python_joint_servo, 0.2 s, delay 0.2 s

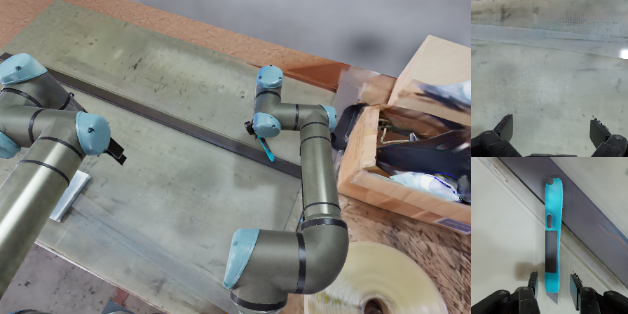R joints 109 -27 34 -100 -90 -24, 789 140 41, 3 2 -100, -69 72 0, 40. L joints 106 -92 102 -97 -104 17, 416 460 251, 0 -25 -97, 0 97 -25, 87. Camera 220 -4 952, 42 19 -89, 40 -92 0
right.servo_j([1.897, -0.464, 0.587, -1.738, -1.572, -0.423])
right.gripper.move(0.040)
left.servo_j([1.852, -1.604, 1.784, -1.685, -1.819, 0.301])
left.gripper.move(0.087)

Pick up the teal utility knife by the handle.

right.servo_j([1.897, -0.445, 0.622, -1.791, -1.571, -0.423])
